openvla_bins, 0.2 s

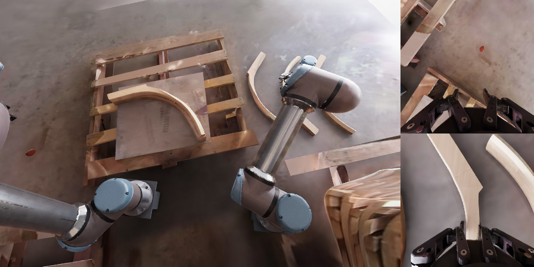R 591 -258 1230, 4 40 92, -100 8 1, 36. L -849 -91 797, 3 34 94, -68 -68 27, 67. Camera 1079, -5 -39 -92

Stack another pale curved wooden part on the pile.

127 123 117 128 128 128 0 128 128 128 128 128 128 193
